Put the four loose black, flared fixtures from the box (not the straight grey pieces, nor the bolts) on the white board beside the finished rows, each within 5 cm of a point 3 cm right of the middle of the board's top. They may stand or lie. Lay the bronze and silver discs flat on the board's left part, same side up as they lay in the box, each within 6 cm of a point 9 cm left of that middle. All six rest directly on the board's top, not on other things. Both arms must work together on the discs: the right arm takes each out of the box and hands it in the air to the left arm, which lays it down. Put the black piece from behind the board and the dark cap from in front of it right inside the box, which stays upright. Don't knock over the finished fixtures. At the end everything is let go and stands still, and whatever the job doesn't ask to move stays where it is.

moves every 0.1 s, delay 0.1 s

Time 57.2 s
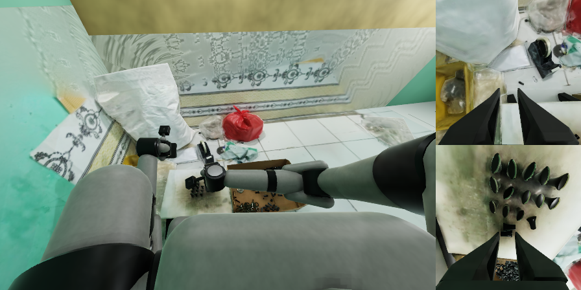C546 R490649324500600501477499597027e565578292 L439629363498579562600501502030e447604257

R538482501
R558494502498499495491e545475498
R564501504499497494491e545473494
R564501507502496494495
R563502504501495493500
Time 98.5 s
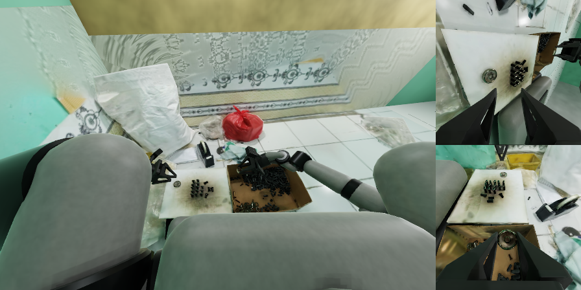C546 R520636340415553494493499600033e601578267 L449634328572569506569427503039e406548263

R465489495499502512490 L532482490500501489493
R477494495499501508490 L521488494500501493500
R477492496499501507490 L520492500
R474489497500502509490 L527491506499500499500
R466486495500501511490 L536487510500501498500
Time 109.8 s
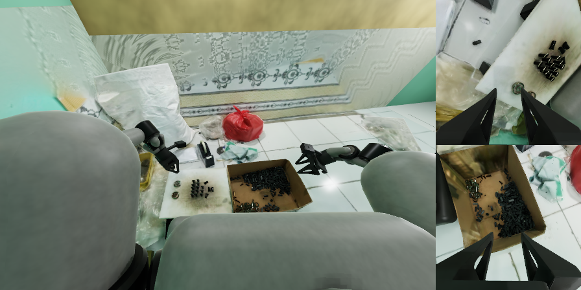C546 R589634340444582512521500598049e618545257 L447640343530595488563471428042e415549278

L507500521505518505500
L508500521505518505500
L507500521505517505500
L507500521505517505500
L507500520505518505500
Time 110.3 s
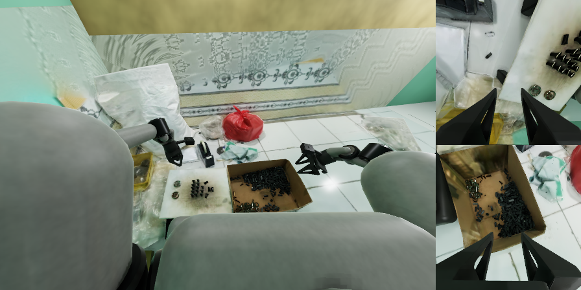C546 R589634340444582512521500598049e618545257 L449640354517598490540484410042e421548285

L507501520505518505500e510505509
L507501520505517506500e510506509
L507506520505516505500
L507512519504517505500
L506530515503515505500
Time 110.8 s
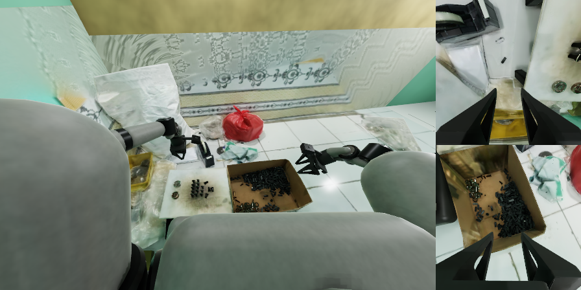C546 R589634340444582512521500598049e618545257 L451640365504600497511497401042e426550290

L506547511503512504500
L507559504501506501500
L507563497
L506549497
L508537497
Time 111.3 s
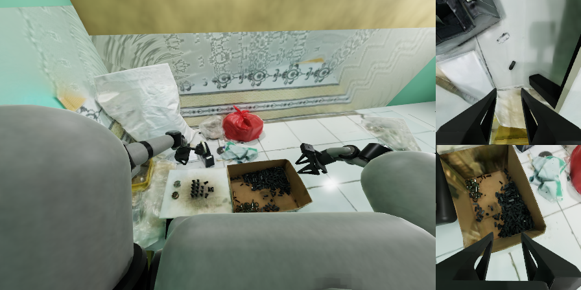C546 R589634340444582512521500598049e618545257 L450662369498600500498500400042e437561294

L507520499
L505508500
L503502501
L502502501
L502502501
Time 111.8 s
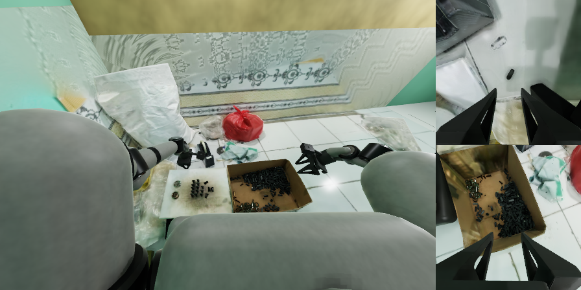C546 R589634340444582512521500598049e618545257 L452669369499600499497499400042e442566296

L501502501
L501502501
L501502500
L501502500
L501502500
L501502500
L501502500
L500502500
L501511500
L503520499
L505518497
L508517495
L505514499
L503515499
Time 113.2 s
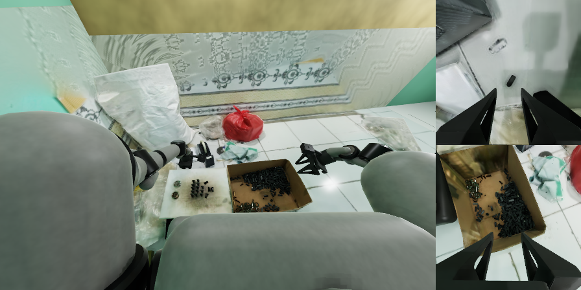C546 R589634340444582512521500598049e618545257 L452674369499600500498500400042e447569297

L505514498
L506511496
L505509497
L502510499
L502509498
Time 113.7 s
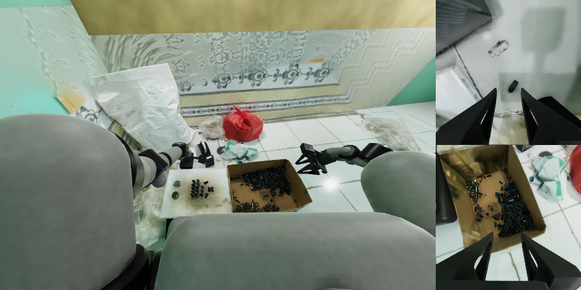C546 R589634340444582512521500598049e618545257 L453678370499600501498501400042e452572298

L504510495
L504510496
L502508496
L504506494
L504503497
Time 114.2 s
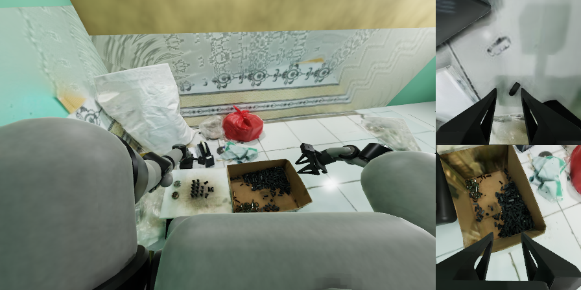C546 R589634340444582512521500598049e618545257 L452681370499600501498501400042e454574298

L503502498
L502502498
L502503497
L501502498
L502502498
L502503497
L502503497
L502503497
L502503497
L502502497
L501502498499500500488
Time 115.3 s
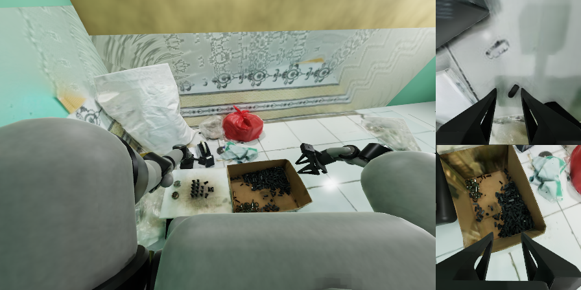C546 R589634340444582512521500598049e618545257 L453681369499600501498501400042e454574298

L501502499499500500488
L500501499500500500493
L502503497
hold
L498501501
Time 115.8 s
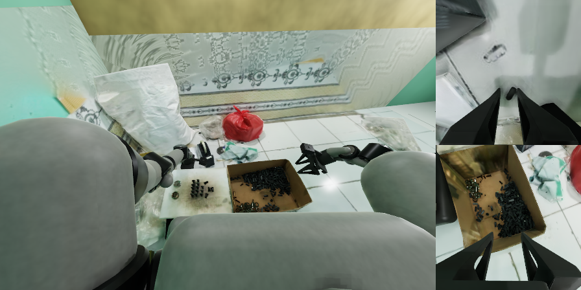C546 R589634340444582512521500598049e618545257 L454681369499600500497500400029e454574298

L498501500500499500494
L499502499500500500494
L500502499
hold
hold
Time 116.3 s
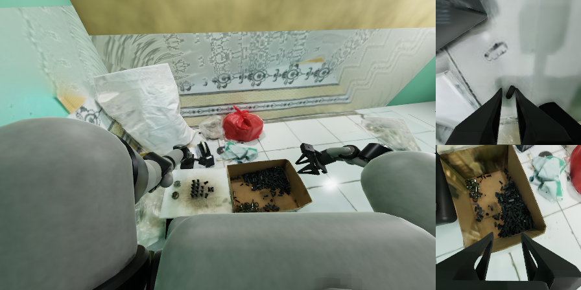C546 R589634340444582512521500598049e618545257 L453681369499600500497500400023e454574298

hold
L500502500500500500493
L500501500500499499493
hold
hold
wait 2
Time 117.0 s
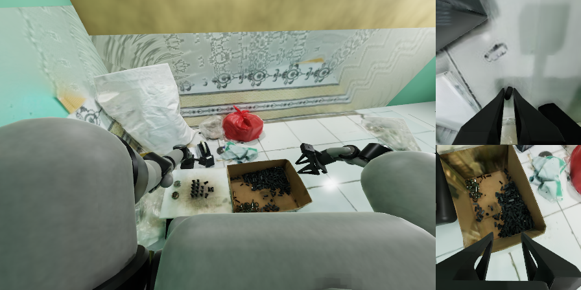C546 R589634340444582512521500598049e618545257 L454681369500600500498500400015e454574298

L500502500500501500494
L500502500500501500494
hold
hold
hold
hold
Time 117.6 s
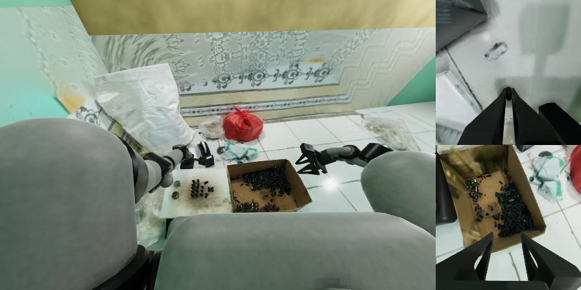C546 R589634340444582512521500598049e618545257 L453681369500600501497501400010e454574298

L500502499499500501491
L500501499500499501491
L501502498499499500492
L500501500500499500492
L498501500500500500492
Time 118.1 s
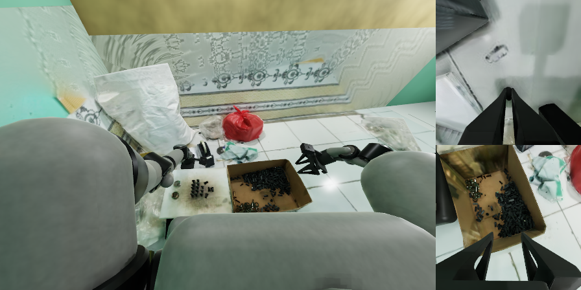C546 R589634340444582512521500598049e618545257 L454681369500600501497501400009e454574298

L500496501
L500491502
L497488503
L492483507
L491478507
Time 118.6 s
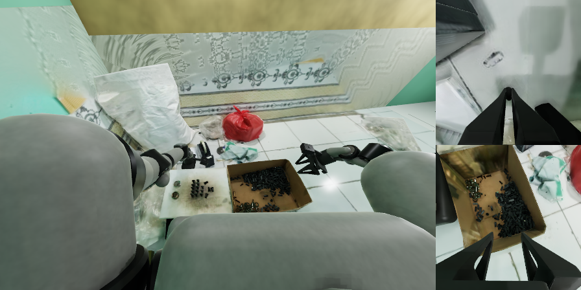C546 R589634340444582512521500598049e618545257 L456679368501600498496499400009e452571298

L494474508
L495469509
L493468506
L493460501
L492452499
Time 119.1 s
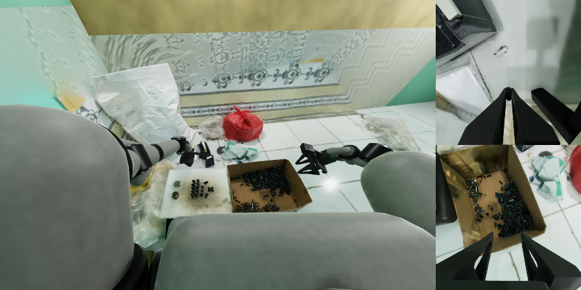C546 R589634340444582512521500598049e618545257 L455667369501600500496500400009e443563297

L493455501
L492463502
L494482500
L497495498
L498501498
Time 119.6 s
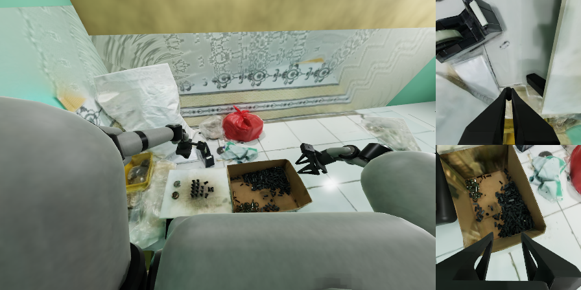C546 R589634340444582512521500598049e618545257 L454650370500600502496502400009e434552295

L497501498
L497501498
L498501498
L498501498
L497501498
L498501498
L497501498
L497501498
L498501498
L498501498
L506494494499498501492
L514487490499497501492
L529477485499497500492
L537471483500497500492
L543479479
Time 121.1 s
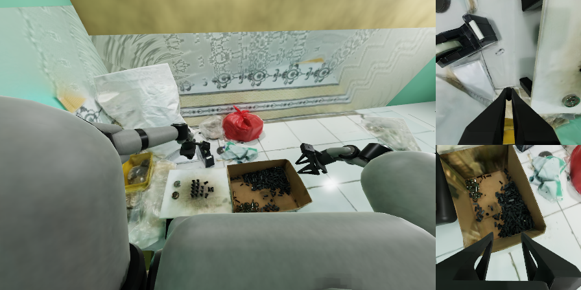C546 R589634340444582512521500598049e618545257 L462645365500600500500500400009e433549294

L546490476500498500492
L548498475
L554500473500499500492
L555500474
L554501473499499500492
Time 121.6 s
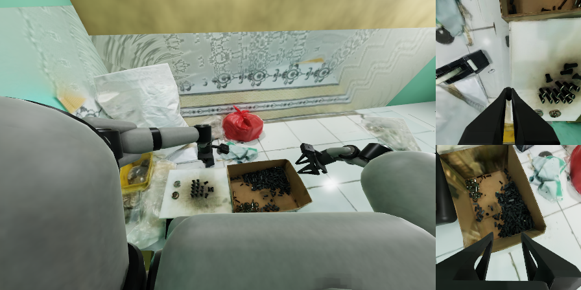C546 R589634340444582512521500598049e618545257 L485640353499600501503501400009e436549296

L554501472499498500492
L555501471
L556502470
L555504471500500499492
L549514473
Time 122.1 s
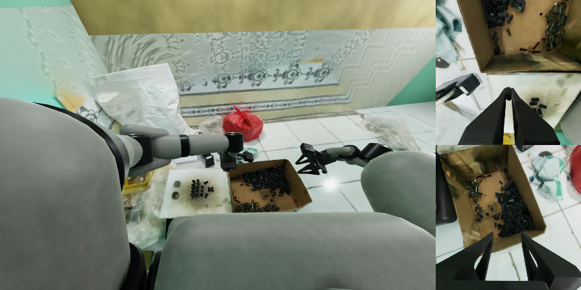C546 R589634340444582512521500598049e618545257 L510641341499600500506500400009e449558300

L543524476499499500492
L527537483
L516542489
L508546493
L503548495
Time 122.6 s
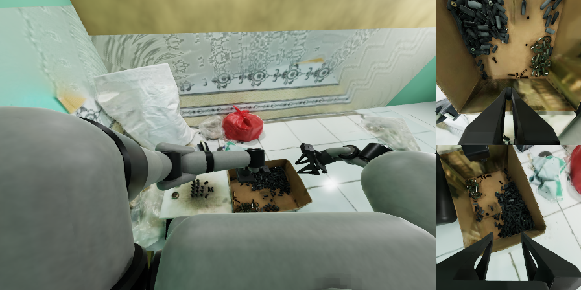C546 R589634340444582512521500598049e618545257 L526655333500600499507499400009e463570299

L501547497
L502545498
L502533500
L503523499
L504514501
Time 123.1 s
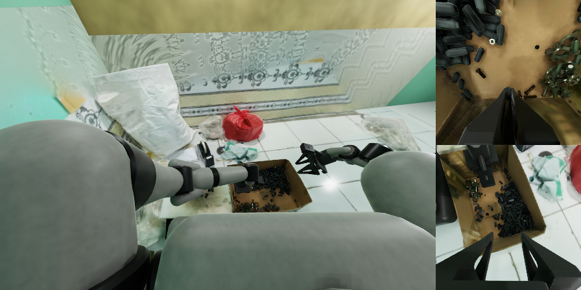C546 R589634340444582512521500598049e618545257 L526676331499600498506498400009e469579294

L503511502
L501507502501500500515
L500503502501499500515
L501500502501500500513
L500500502
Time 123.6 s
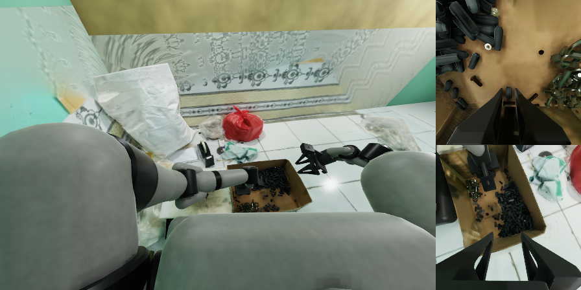C546 R589634340444582512521500598049e618545257 L526680331499600499507499400022e472581293

hold
L500500502
hold
L500490502
L501479501
L500466501500499500528
L496461501500499501528
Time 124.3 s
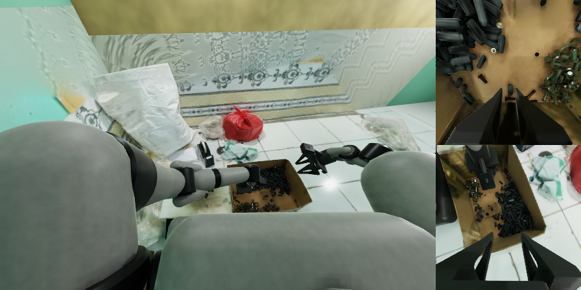C546 R589634340444582512521500598049e618545257 L528674332501600500506500400028e470579294

L494455501500499501517e484476514
L495450500e485471516
L495447504
L495448504
L495461500
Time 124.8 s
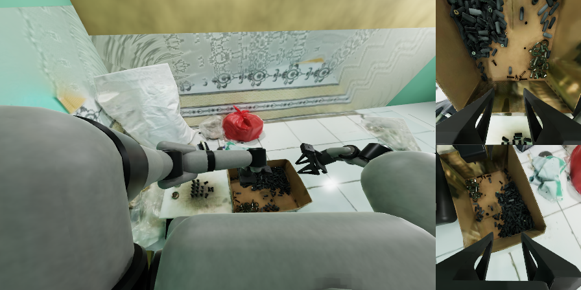C546 R589634340444582512521500598049e618545257 L528649332501600501506501400050e463568300

L495471500
L495486500
L496496499
L496501498
L496501498
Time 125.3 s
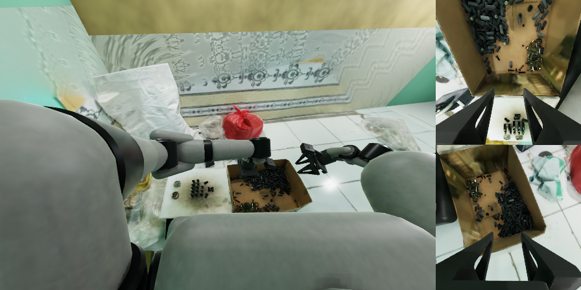C546 R589634340444582512521500598049e618545257 L528639333501600502506502400050e461562302

L497501498
L497501497
L498501498
L498501497
L498501497
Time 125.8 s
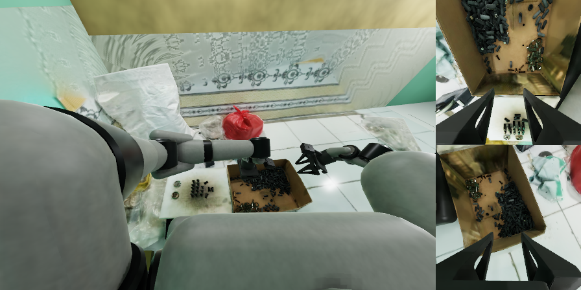C546 R589634340444582512521500598049e618545257 L528639333501600502506501400050e461562302

L498501498
L497501498
L497501498
L498501497
L498501497
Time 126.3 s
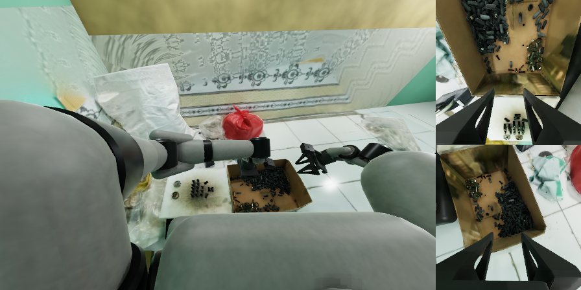C546 R589634340444582512521500598049e618545257 L528639333501600502506501400050e461562302

L498501498
L498501498
L497501498
L498501497
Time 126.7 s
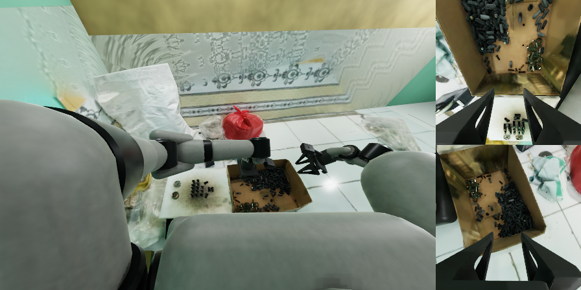C546 R589634340444582512521500598049e618545257 L528639333501600502506501400050e461562302

L498501498
L498501498
L498501497
L497501498
L497501498
done
